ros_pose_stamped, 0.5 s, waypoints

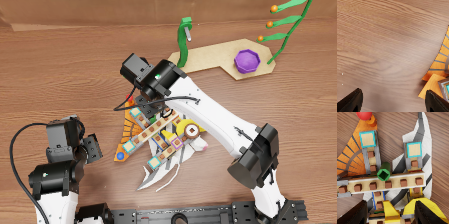R 326 71 183, 19 9 -98, 50 -87 2, 47. L 214 286 174, 44 15 -89, 28 -96 -2, 61. Camera 44 46 888, 34 -2 -94, -6 -100 0
right_pose: {position: {x: 0.3262, y: 0.0715, z: 0.1827}, orientation: {x: -0.960, y: -0.259, z: -0.102, w: 0.018}}
right_gripper: {position: 0.0465}
left_pose: {position: {x: 0.2136, y: 0.2864, z: 0.1736}, orientation: {x: -0.962, y: -0.137, z: -0.232, w: 0.042}}
left_gripper: {position: 0.0613}

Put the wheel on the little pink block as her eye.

right_pose: {position: {x: 0.3270, y: 0.0879, z: 0.1312}, orientation: {x: -0.948, y: -0.316, z: -0.022, w: 0.001}}
right_gripper: {position: 0.0455}
left_pose: {position: {x: 0.2139, y: 0.2941, z: 0.1770}, orientation: {x: -0.964, y: -0.083, z: -0.251, w: 0.023}}
left_gripper: {position: 0.0601}
